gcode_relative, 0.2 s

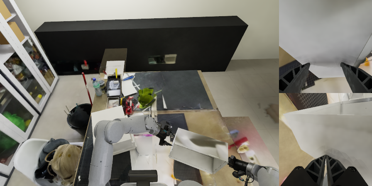R 246 -505 182, 61 53 -59, 34 51 79, 0. L 367 -205 189, -17 -75 -64, -91 36 -18, 60. Camera -79 -4 1174, 68 2 -74, 0 -100 -3

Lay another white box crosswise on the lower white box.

T1 G91 G1 X0.3 Y0.0 Z0.2 A0.1 B0.3 C0.0 S0.0
T2 G91 G1 X0.0 Y0.0 Z0.0 A0.0 B0.0 C0.0 S59.1
